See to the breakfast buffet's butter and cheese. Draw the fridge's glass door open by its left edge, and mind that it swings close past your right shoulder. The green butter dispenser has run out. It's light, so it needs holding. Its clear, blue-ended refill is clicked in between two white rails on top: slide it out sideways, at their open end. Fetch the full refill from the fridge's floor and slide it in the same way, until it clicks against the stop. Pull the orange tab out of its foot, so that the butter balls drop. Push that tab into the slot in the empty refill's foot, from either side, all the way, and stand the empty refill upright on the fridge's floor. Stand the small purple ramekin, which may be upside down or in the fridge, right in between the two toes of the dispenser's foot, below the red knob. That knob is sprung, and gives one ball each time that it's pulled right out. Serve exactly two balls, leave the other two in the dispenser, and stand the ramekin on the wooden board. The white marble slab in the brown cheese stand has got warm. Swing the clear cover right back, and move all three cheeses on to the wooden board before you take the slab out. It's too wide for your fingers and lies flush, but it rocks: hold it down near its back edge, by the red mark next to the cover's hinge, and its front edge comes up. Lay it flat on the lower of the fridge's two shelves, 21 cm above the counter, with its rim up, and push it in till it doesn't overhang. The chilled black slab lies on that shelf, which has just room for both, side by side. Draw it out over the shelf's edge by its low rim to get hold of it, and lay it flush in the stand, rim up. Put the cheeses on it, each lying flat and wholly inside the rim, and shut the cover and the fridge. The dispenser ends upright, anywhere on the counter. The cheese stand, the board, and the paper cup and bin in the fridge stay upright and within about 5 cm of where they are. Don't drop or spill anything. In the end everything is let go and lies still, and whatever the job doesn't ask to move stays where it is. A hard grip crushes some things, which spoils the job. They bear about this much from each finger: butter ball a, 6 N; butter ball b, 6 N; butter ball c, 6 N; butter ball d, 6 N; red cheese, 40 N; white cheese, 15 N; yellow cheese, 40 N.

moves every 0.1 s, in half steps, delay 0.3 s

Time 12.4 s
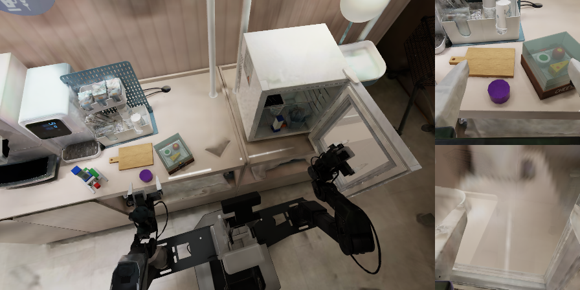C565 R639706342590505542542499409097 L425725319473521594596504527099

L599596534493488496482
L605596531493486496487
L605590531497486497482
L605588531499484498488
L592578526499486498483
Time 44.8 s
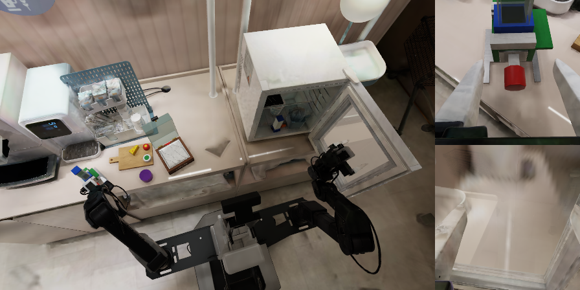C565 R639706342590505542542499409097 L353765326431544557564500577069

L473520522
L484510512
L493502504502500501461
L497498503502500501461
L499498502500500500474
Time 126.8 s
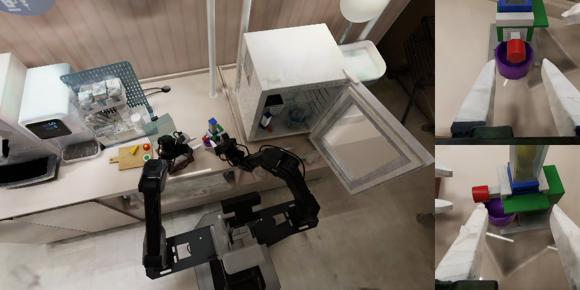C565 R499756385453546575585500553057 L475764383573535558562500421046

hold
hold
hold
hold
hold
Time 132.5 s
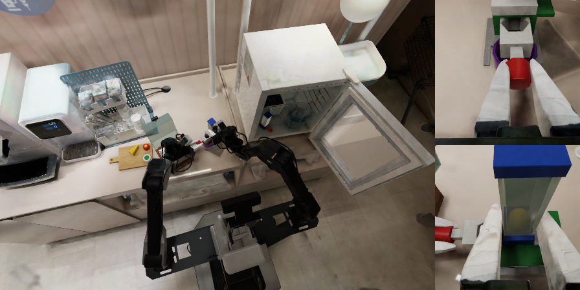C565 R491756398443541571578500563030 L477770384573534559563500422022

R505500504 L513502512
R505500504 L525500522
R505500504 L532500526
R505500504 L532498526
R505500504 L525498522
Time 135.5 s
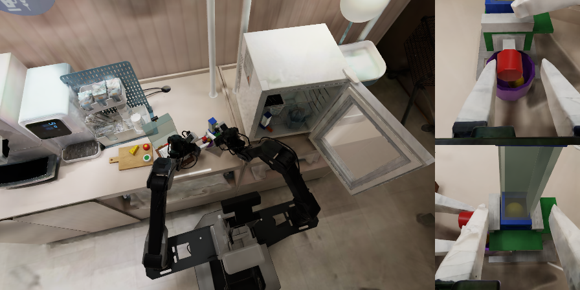C565 R495757396445544571579499562055 L483770388572536560564499423047

R612470434501512502500 L532520488487458511522
R614468442501512502500 L527516491489464509515
R615460466501516502500 L518510495492476506508
R620454486503520503500 L514504496495486505500
R622448509504522501493 L504496501499492502500
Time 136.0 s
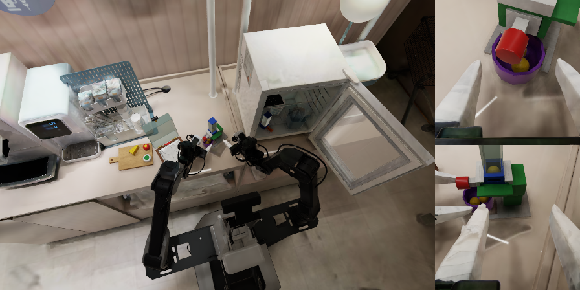C565 R514750382448543574582499557055 L482774386544548576587499450073

R622448524504522501493 L501494502
R624446532503524503491 L497494503
R625444535503526503495 L497494503
R613444548504526501493 L498494501
R600442559506524502495 L497494503
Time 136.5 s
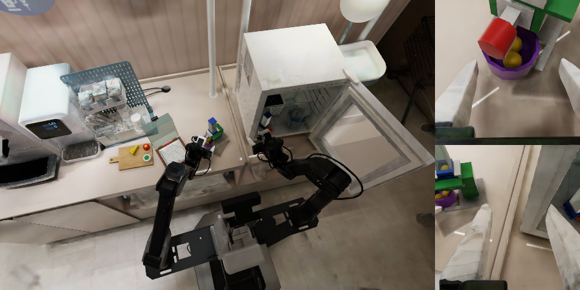C565 R544738380461540583590499543048 L485777385533554578592500461081

R571446582506520502500 L498494501
R551454599504520501500
R526462607504516501500
R513474603502512501500
R506482574502508501500
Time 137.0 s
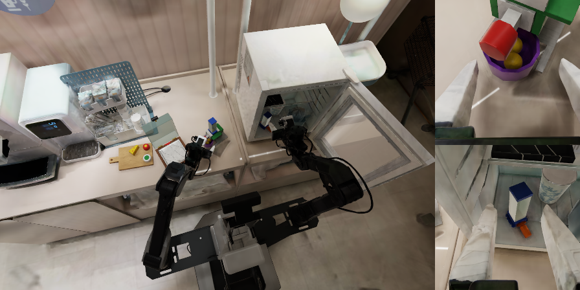C565 R567727394477538589597499526040 L485776385532553578592500462081

R504486551
R504494522
R504494509
R503498503
hold
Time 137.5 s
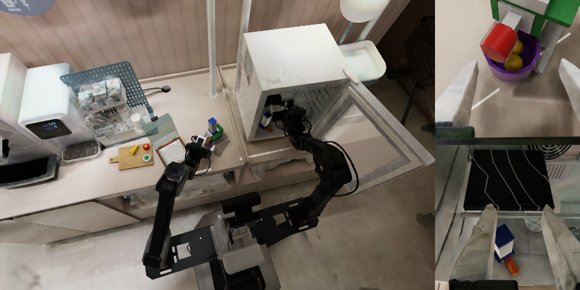C565 R569722412483537591598499519040 L485776385532553578592500462081

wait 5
L502512515
L504522530
L511536543
L512546547
L508532531
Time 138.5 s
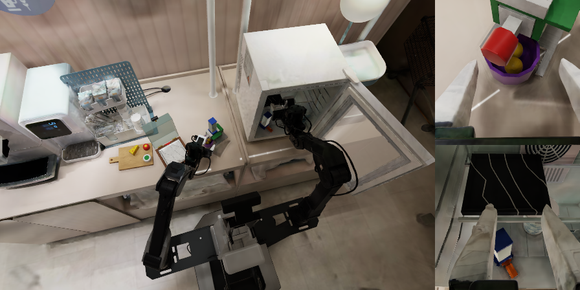C565 R570721412483537591598499518040 L485775387533552579592500462081

L502516515
L499506504499500502468
L499502504500500500467
L498504499500500500480
L498502499500500500488
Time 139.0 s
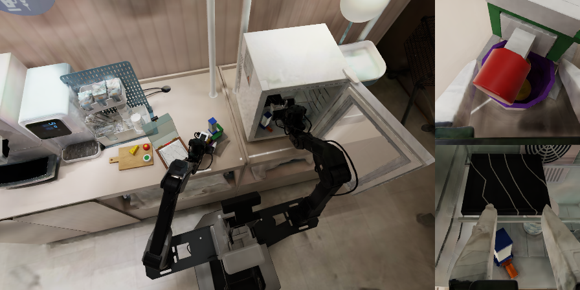C565 R570721412483537591598499518040 L487782394532553578592500462081

L498504501500500500488
L498502501500500500488
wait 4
L497500497
L493498494
L487492488
L480486482
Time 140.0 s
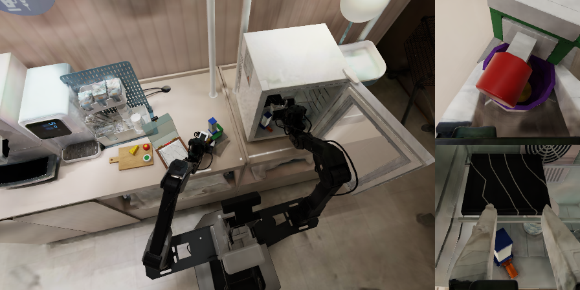C565 R570721412483537591598499518040 L487781394533552579592500462061

L484486469
L493484459
L508484442
L517484432
L523454446
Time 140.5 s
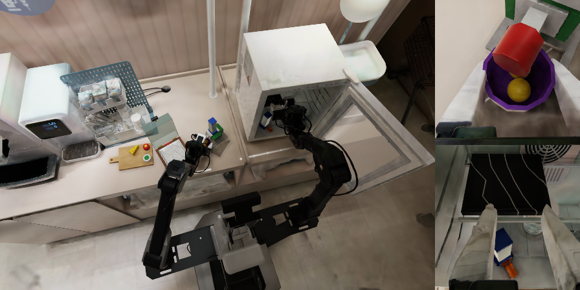C565 R570721412483537591598499518040 L484781390532554578593500462061

L518428466
L501398490
L490390499506502500490
L441430494502500501490
L394462491502498501490
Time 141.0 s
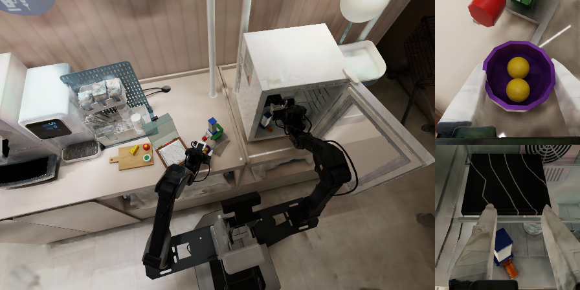C565 R570721412483537591598499518040 L484775378531556577593500462061

L361490486497494503490
L359496486497494503490
L363490487
L361488486499496502490
L359490486499494502490
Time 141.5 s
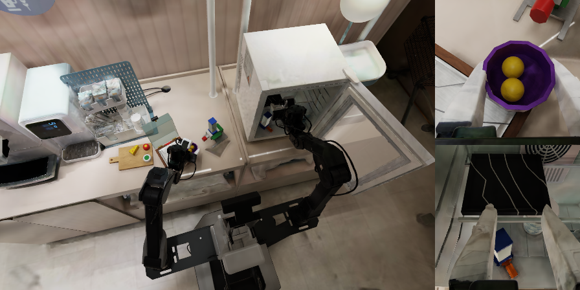C565 R570721412483537591598499518040 L465767375531558576592501462061

L361490486502494501490
L362488489504494499490
L360490488504492499490
L360494488506492500490
L361498486507494498490
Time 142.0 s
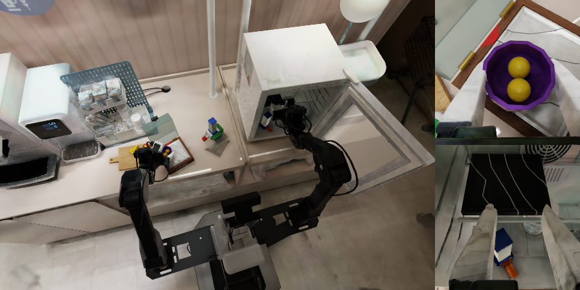C565 R570721412483537591598499518040 L435767371529560575593501463061

L361498486507494498490
L358498488507492498490
L368500488507492498490
L378506491507494498490
L424530496
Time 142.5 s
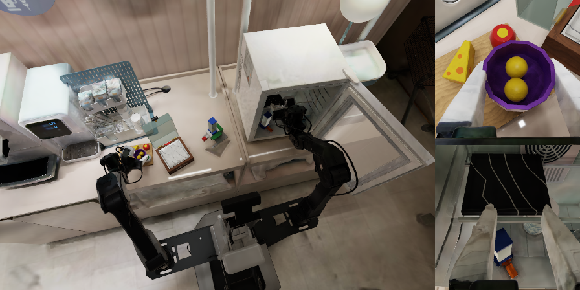C565 R570721412483537591598499518040 L402768367528557578594500467061

L463552500
L497548503
L505536504
L505512505
L505504504
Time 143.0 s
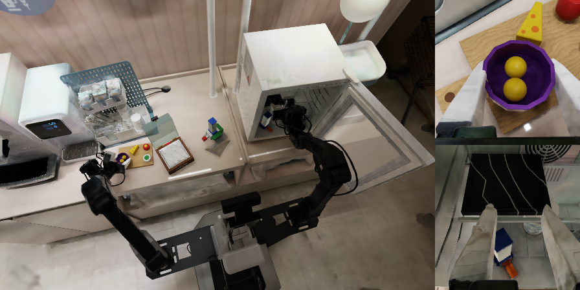C565 R570721412483537591598499518040 L378776364525554581596499471061

L506502502500500500516
L506502502500500500516
L506502502498500499512
L505500504
L505498504
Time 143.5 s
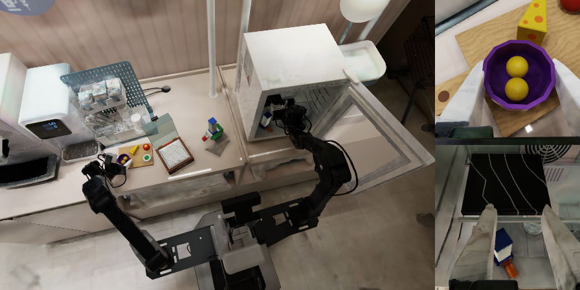C565 R570721412483537591598499518040 L378778364525553581596500471069

L503498503
hold
hold
hold
hold
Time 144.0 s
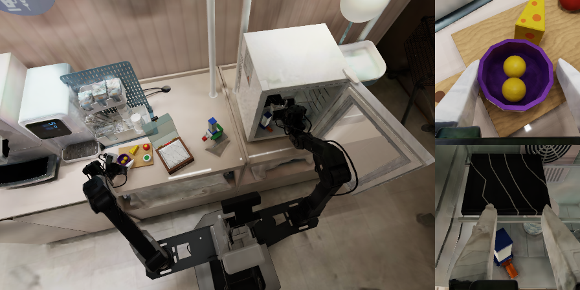C565 R570721412483537591598499518040 L379779364525553581596500471075

hold
R498504506496502499500
R498510514494502500500
R491522533488500499500
R487532548482500497500
R487536548482500497500
R489534540486500498500
R494532523494500498500
R497532510
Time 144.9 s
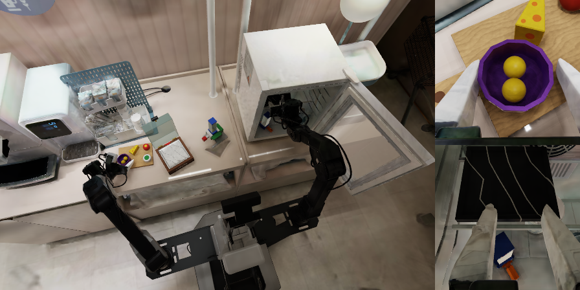C565 R569725418485545588598499518040 L379779364525553581596500471075

R502528494
R502526486
R505524474
R505522466492500498500
R507522460492500498500
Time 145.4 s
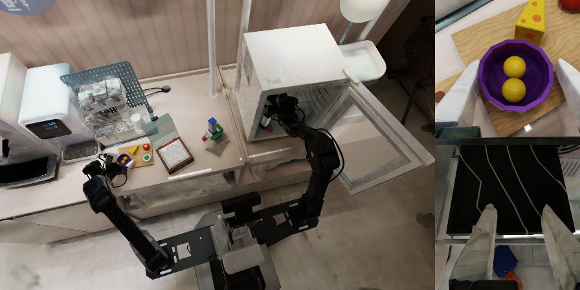C565 R567731423485547587598500518040 L379779364525553581596500471075

R507522460492500498500
R507522460492500498500
R506522462492500498500
R504520464492500498500
R501518465492500498500
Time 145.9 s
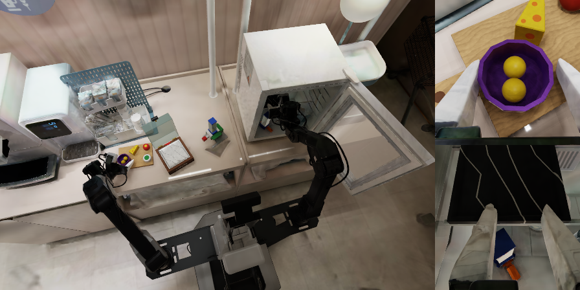C565 R569731418485546587598500517040 L379779364525553581596500471075

R500518471492500498500
R500518477492498498500
R499512483494498498500
R499504487494498498500
R498482491496500499500
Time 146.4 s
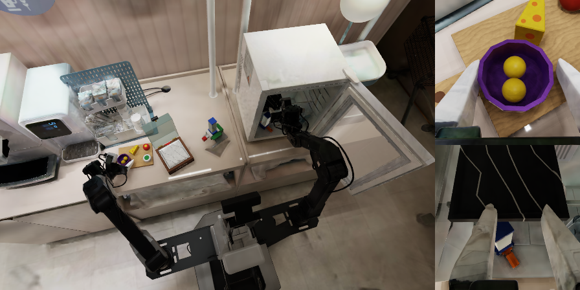C565 R570730413485546587599500516040 L379779364525553581596500471075

R499460496500500500500
R498448506516498502500
R500438515532498505500
R502462509522500504500
R502492499506500502500
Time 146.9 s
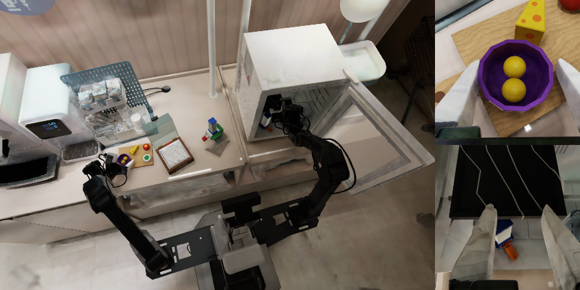C565 R570728411486548586599499517040 L379779364525553581596500471075

R501496498
R501496498
R501496498
R501494498
R501496498
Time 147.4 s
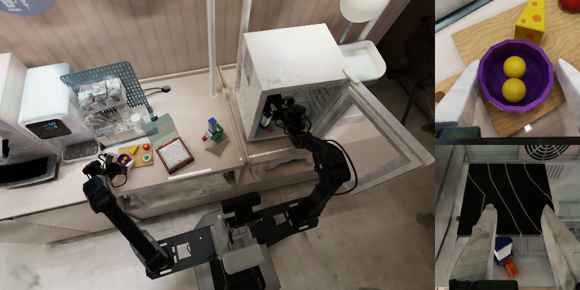C565 R570722413484538591598499517040 L379779364525553581596500471075

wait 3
R494492486502496494500 L499490498
R487484472503494490500 L498480493
R472466438505486481500 L496458486
R456458411508480473500 L491440479
R442458397509476469500 L523442484501502502489
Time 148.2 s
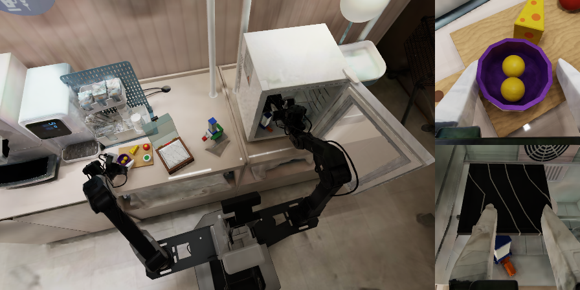C565 R570721411484537591598497518040 L379778364525554580596499471075

R435464397509474467500 L560456492499506504489
R418490407510472465500 L607474505495510503477
R409506417512472466500 L629482513493512502483
R394528427510472463500 L636484519493514504474
R386538433512472464500 L634484525493514504482
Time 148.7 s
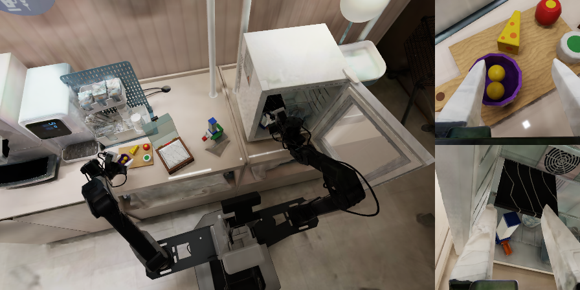C565 R559711391478535591590471533040 L386768361526555579595500469062

R378544437512472464494 L631482536493514504474
R379552435511472461494 L628482546495514503482
R379548435513472462495 L612484546495512503475
R381546436512472464500 L598486542495510503483
R380546438512472464500 L567488529498508501495
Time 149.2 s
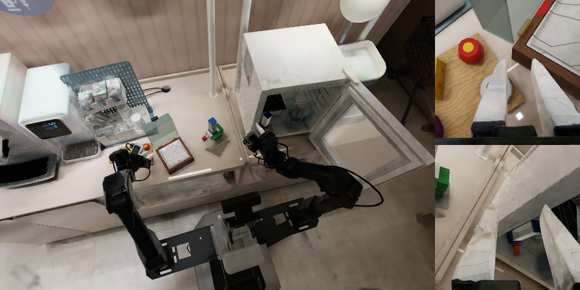C565 R537716376471533590570443543038 L414766367531561573592500461026

R380542438514472464500 L544492521499506502500
R381546442514474464495 L516500509
R383550444514474466495 L506504502
R384558455513476468500 L502504501
R388562463512478470500
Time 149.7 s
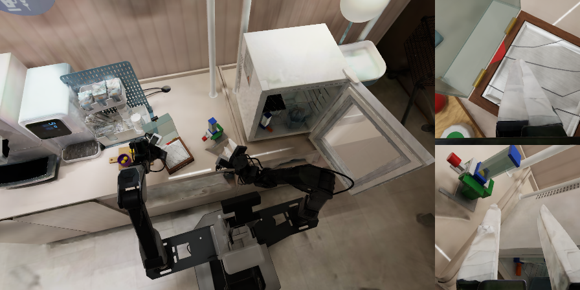C565 R510726362462534586537420547033 L434762375534564569589501455000

R389570475513480475500
R391576482513482477500
R393584491512484478500
R392588493512484480500
R404578496509486482500
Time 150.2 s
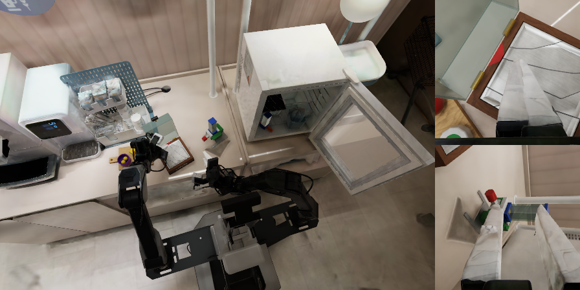C565 R481741353454535582502408540029 L435762376534564568589501455000

R415570493509486484500
R440546494505490489500
R460530493504494495500
R481516495
R491506493
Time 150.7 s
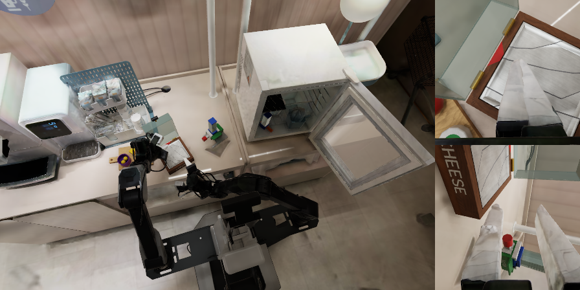C565 R459758353450535579483406531029 L435762376534564568589501455000

R496504493
R496506493
R496504493
R496506493
R497506495
R501504498
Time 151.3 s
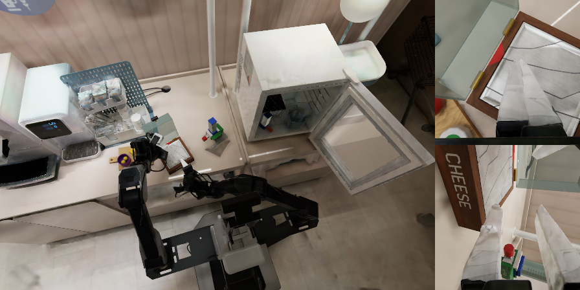C565 R456760353449534579482406529029 L435762376534564568589501455000

hold
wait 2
L501512504
L504524509
L510550517499498498500
L514568525499496498500
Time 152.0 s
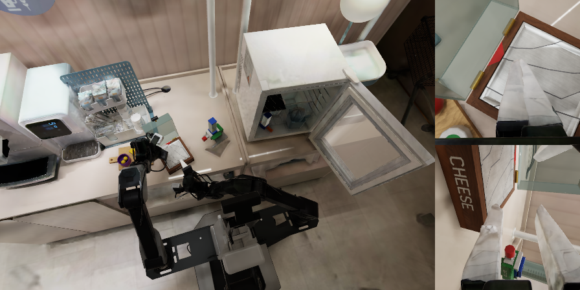C565 R456761352449535579481406529029 L435763376534564568589501455000

L510562515
L505546504
L500528500
L499528498
L499534496
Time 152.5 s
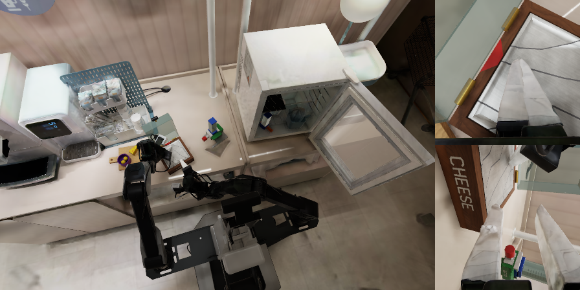C565 R456761352449535579481406529029 L437774380534564569590500456000

L500536492
L500528492
L501522490
L499522487494500500500
L499522487494500500500
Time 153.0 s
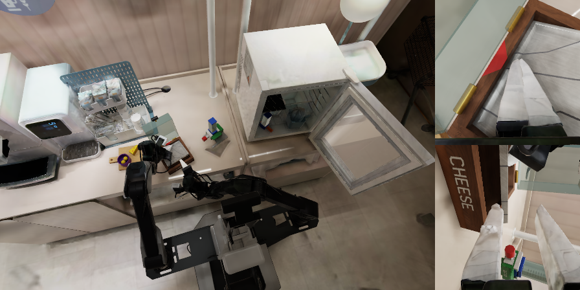C565 R456761352449535579481406529029 L436777382533562571590502456000

L501522488494500500500
L501522488492500500500
L501520488492500500500
L501520488494500500500
R493508504 L501520488494500500500
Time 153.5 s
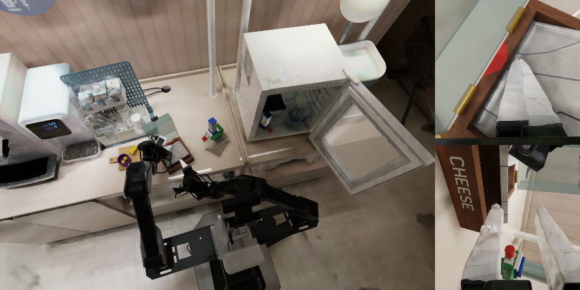C565 R456761352449535579481406529029 L436777382533562571590502456000

R487516511 L501520488494500500500
R477530525 L501520488492500498500
R472542534 L501520488492500498500
R478536542 L501520490492500500500
R482526541 L501520490494500500500
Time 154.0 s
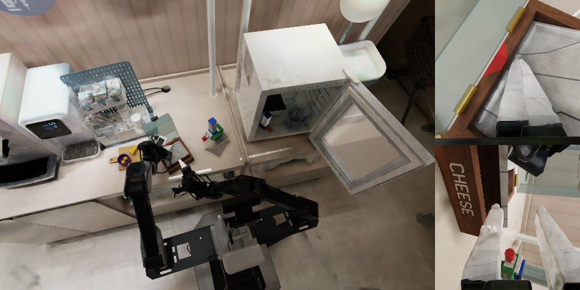C565 R453762352448534578482406529029 L436777382533561571590502456000

R486512536500500500493 L501520488494500498500
R488508530500500500493 L501520488494500498500
R497508520500502500482 L501520488492500500500
R501510511500502500485 L501520488492500500500
R502508507500502500485 L501520488492500498500
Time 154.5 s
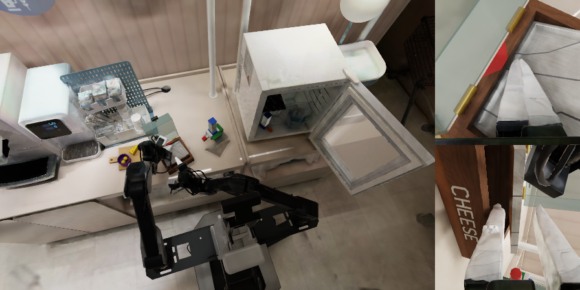C565 R448767359448534578481406529024 L436777382533561572590502456000

R502502507500502500492 L501520488492500498500
R502504507500502500492 L501520488492500500500
R502502507500500500492 L501520488494500500500
R502504507 L501520488492500498500
R502502507 L501520488492500498500
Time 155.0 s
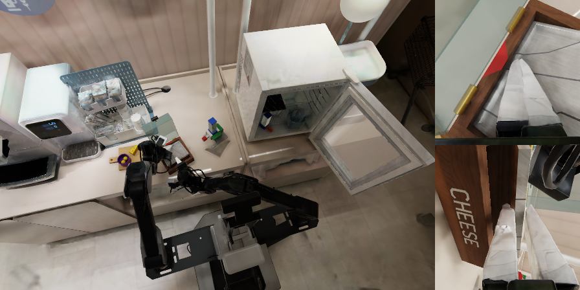C565 R447769360448535578480406529008 L436777382533562571590502456000

R503502505 L501518488492500500500
R503504505 L501520488494500500500
R503502505 L501520488494500498500
R503500505 L501520488492500498500
R501500504 L501518488492500498500
R501500504 L501520488492500500500
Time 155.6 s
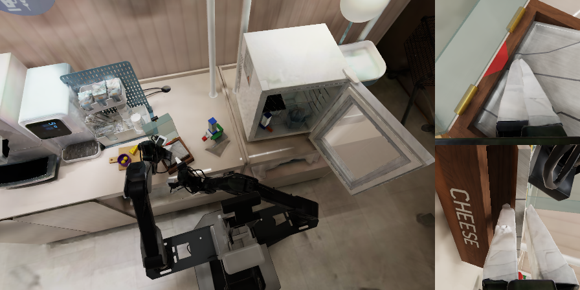C565 R447769360448535578480406529008 L436777382533562571590502456000

R503502505 L501520488492500500500
R503502505 L501514488492500498500
R505502505 L501508488492500498500
R505502505 L501492488494500498500
R502500507 L501476488494500498500
